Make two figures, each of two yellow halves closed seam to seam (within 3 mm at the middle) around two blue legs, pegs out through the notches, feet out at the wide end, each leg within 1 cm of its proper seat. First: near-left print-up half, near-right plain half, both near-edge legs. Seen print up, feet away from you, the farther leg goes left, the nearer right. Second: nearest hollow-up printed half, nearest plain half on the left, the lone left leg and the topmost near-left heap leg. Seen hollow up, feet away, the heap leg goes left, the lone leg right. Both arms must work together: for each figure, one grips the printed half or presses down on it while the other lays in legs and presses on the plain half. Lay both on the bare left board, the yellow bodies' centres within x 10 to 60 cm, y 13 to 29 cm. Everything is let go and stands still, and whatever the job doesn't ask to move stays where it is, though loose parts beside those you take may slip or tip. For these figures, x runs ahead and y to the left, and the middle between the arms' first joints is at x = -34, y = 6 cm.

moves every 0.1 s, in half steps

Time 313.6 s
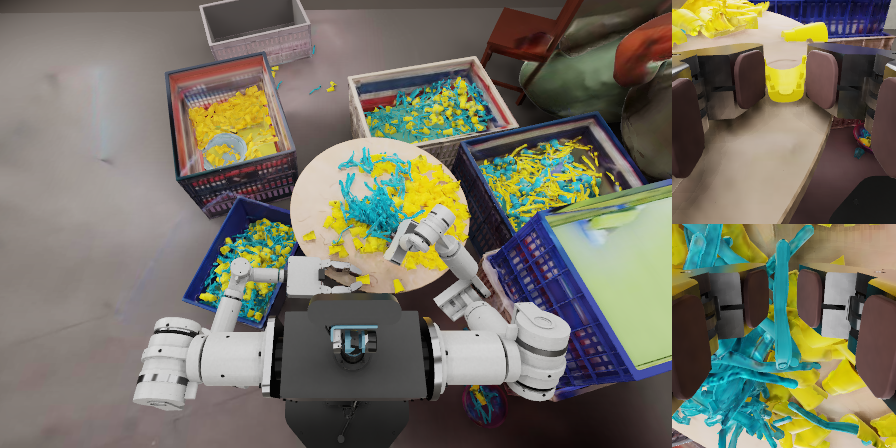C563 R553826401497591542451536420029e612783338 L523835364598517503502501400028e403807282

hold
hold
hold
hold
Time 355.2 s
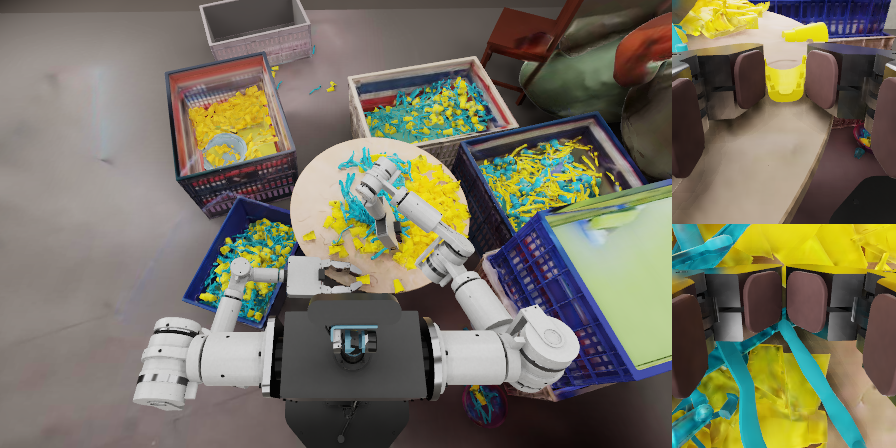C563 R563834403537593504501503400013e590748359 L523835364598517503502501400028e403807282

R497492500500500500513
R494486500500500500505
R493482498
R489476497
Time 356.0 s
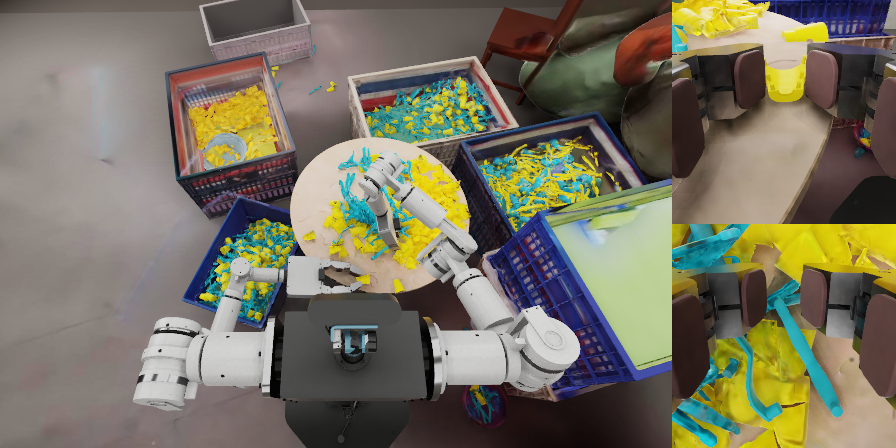C563 R558825401529596504510501400037e594746361 L523835364598517503502501400028e403807282

R486482496487464539515
R490484498485462543523
R487484498484462544517e583538490
R489484497484462544506e569538487
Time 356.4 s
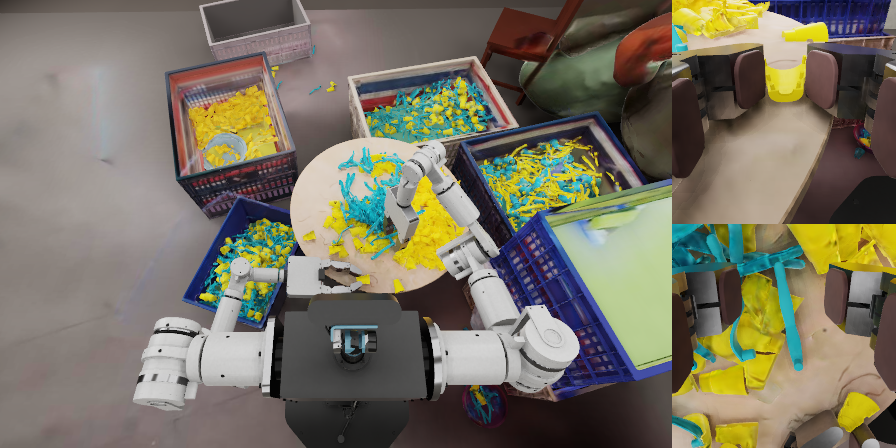C563 R555821400497600496540498408066e612751361 L523835364598517503502501400028e403807282

R485486495482464546500
R493492498492482526500
R501498501498498507500
hold
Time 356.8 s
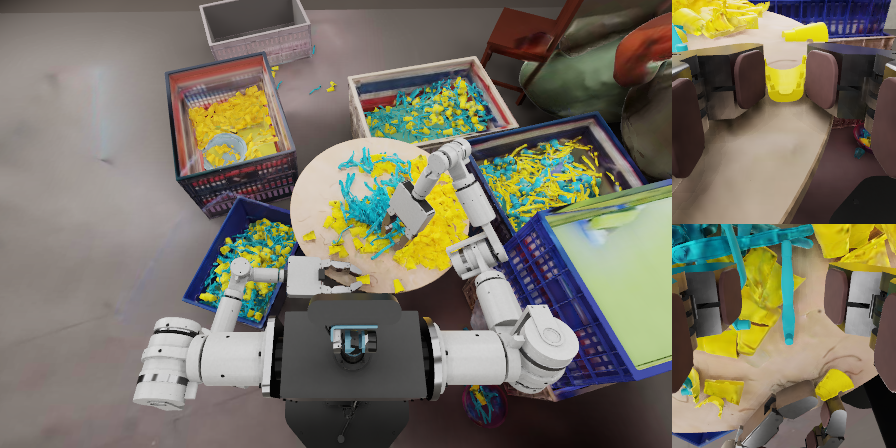C563 R554820400482598490550500414066e619754360 L523835364598517503502501400028e403807282

hold
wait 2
R481508485501488499490
R460514471502476496490
R452518465503472494492
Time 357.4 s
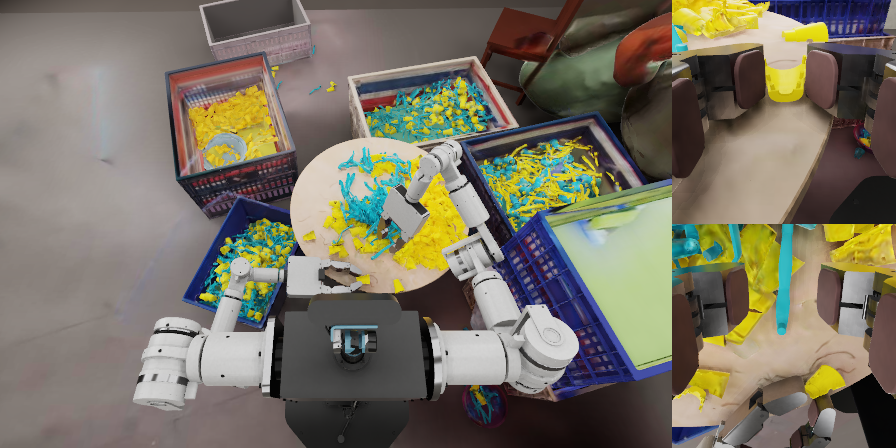C563 R548822396485598489560500420050e615755360 L523835364598517503502501400028e403807282

R451518466504472496489
R452518465503472497491
R452518465502472496490e447512492
R460520471502476496488e451514490
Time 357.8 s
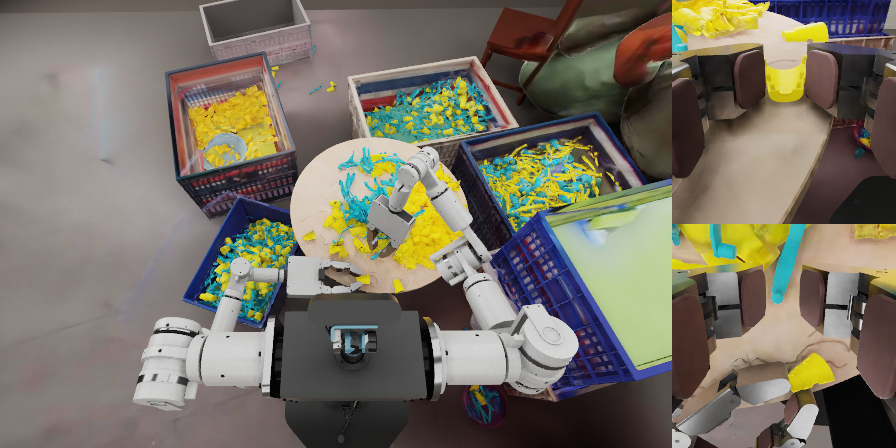C563 R539826390490599489575500434025e606756359 L523835364598517503502501400028e403807282

R462520473501482499491
R475522482501490499506
R486524488
R489524491
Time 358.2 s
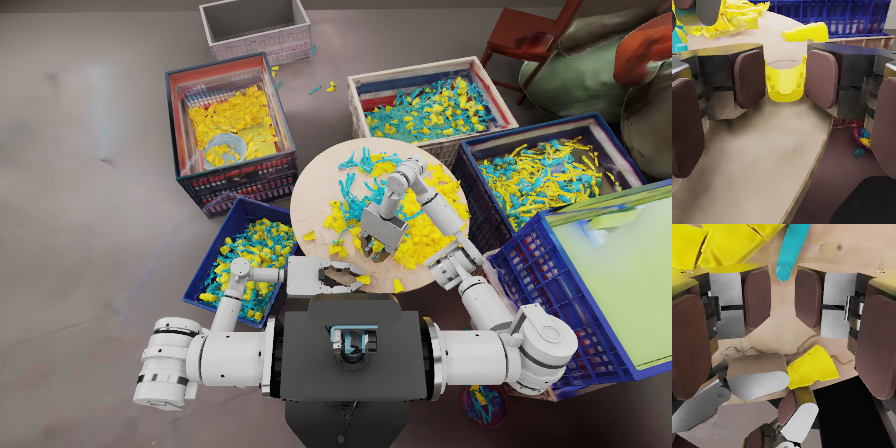C563 R534830386492599489579500438025e602759357 L523835364598517503502501400028e403807282

R489526491
R495516494
R499504496
hold
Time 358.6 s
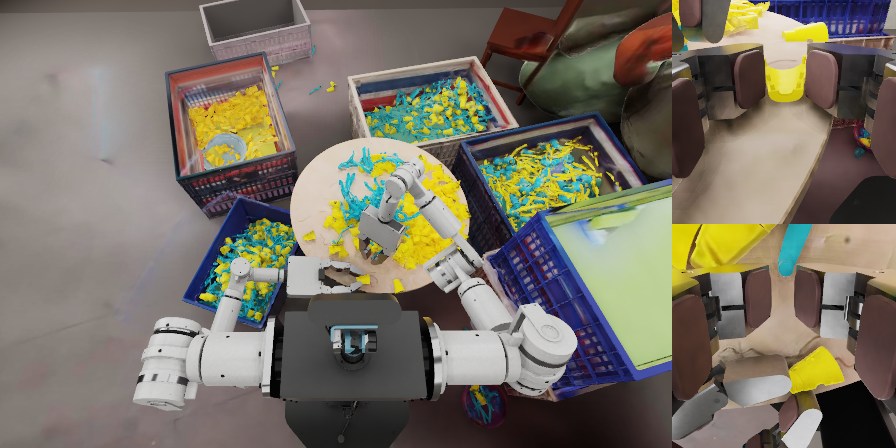C563 R533833385492599489579500439024e602760356 L523835364598517503502501400028e403807282

hold
hold
hold
hold
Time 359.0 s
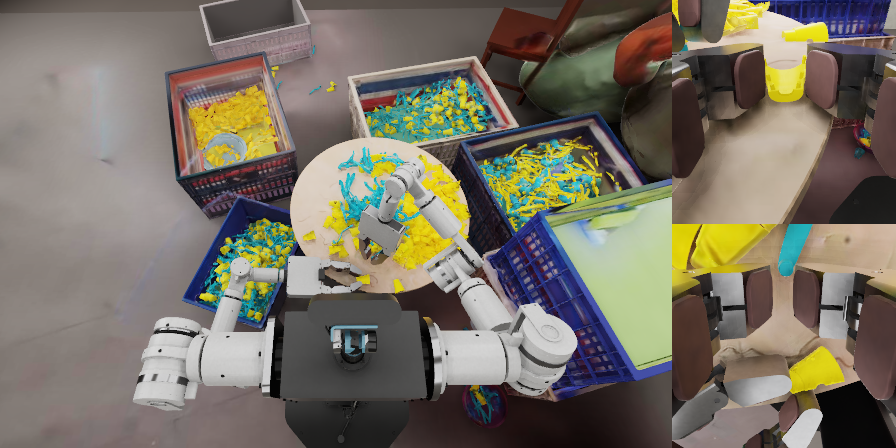C563 R533833385492599489579500439024e602760356 L523835364598517503502501400028e403807282

hold
hold
hold
hold
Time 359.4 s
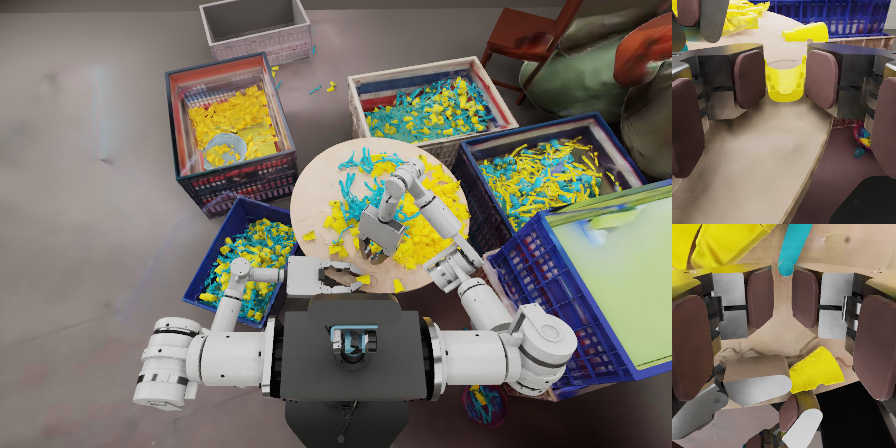C563 R533833385492599489579500439024e602760356 L523835364598517503502501400028e403807282

hold
hold
hold
hold
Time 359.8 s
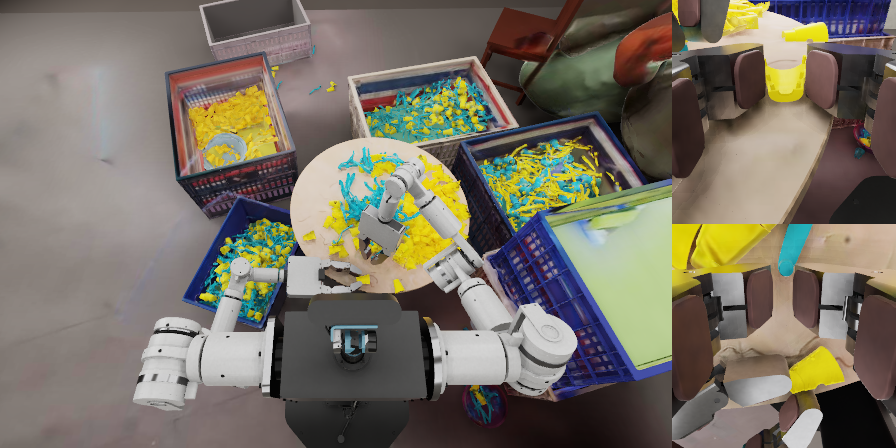C563 R533833385492599489579500439024e602760356 L523835364598517503502501400028e403807282

hold
hold
hold
hold
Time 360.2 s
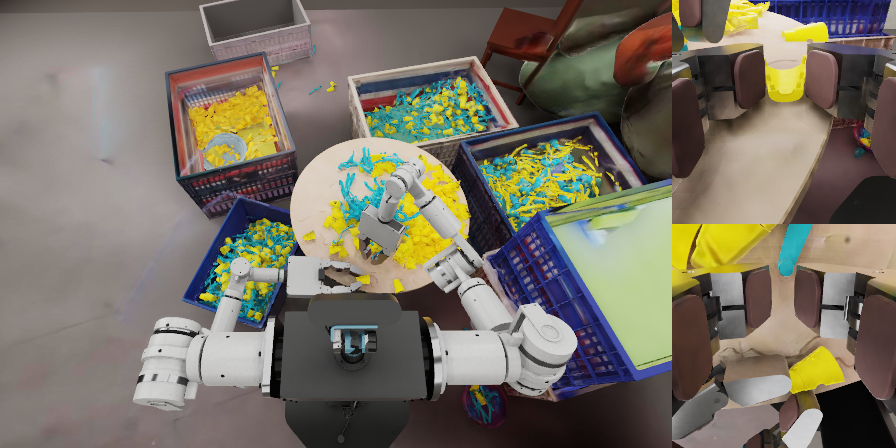C563 R533833385492599489579500439025e602760356 L523835364598517503502501400028e403807282

hold
hold
hold
hold
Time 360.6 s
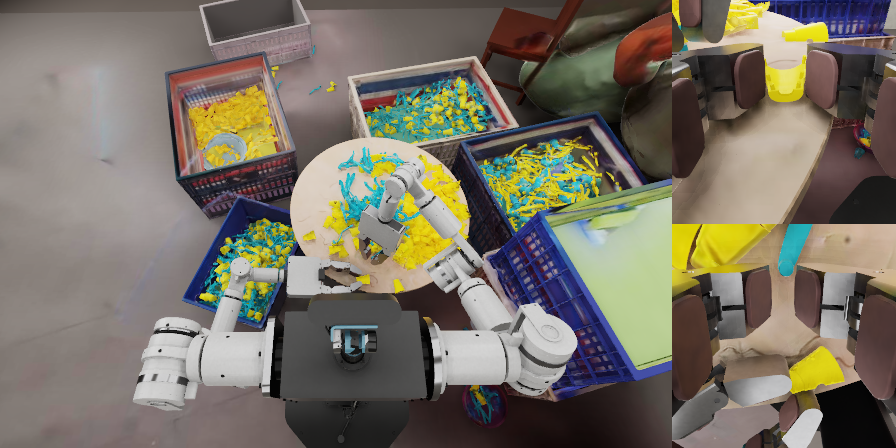C563 R533833385492599489579500439025e602760356 L523835364598517503502501400028e403807282

hold
hold
hold
hold
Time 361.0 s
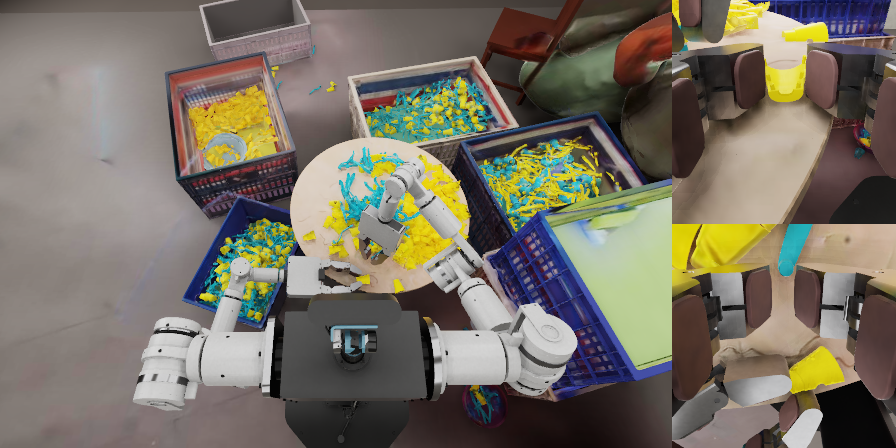C563 R533833385492599489579500439024e602760356 L523835364598517503502501400028e403807282

hold
hold
hold
hold
